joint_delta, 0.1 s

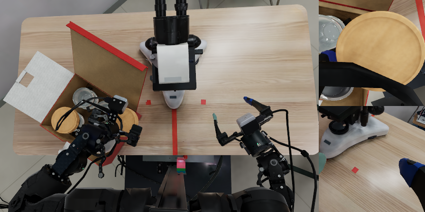R joints -41 32 12 114 17 22 6, 240 -167 202, 81 43 -39, 51 -85 11, 100. L joints 3 -60 20 128 -55 22 68, 194 166 172, 25 -19 -95, -37 -93 9, 93. Camera 143 -4 926, 14 7 -99, 1 -100 -7

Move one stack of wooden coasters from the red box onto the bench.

L456562580526558527541489
